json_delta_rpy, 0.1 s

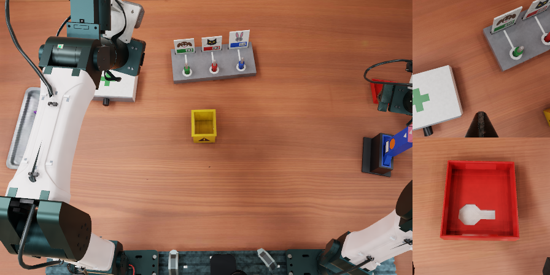R 388 -445 85, 45 -8 -89, -17 -98 0, 86. L 433 189 245, 55 -18 -82, -32 -95 0, 0. Camera 22 29 897, 32 1 -95, -1 -100 -1

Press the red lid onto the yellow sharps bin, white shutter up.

{"right": {"position": {"x": 3.6, "y": -0.9, "z": -8.6}, "grip": 1.00}}
